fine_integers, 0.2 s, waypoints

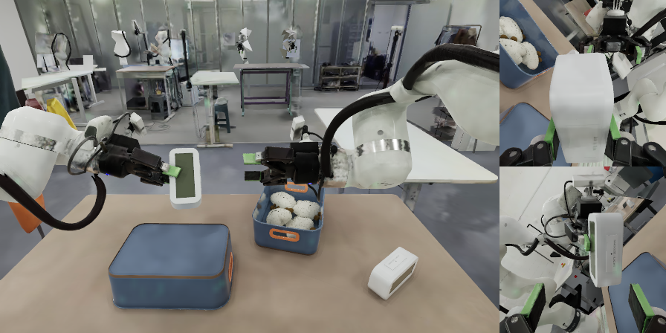R 466 -21 295, 1 100 0, 63 0 -77, 82. L 480 134 265, -5 -96 -27, -62 -19 76, 47. Camera -89 -43 568, 90 1 -44, 1 -100 -1
46569,-2056,29472,-15031,-5270,-5465,8240,48048,13441,26547,17545,-6472,4224,4724

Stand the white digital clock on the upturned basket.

46568,-2065,29438,-15035,-5258,-5469,8189,46559,9552,28316,15737,-5923,5029,718
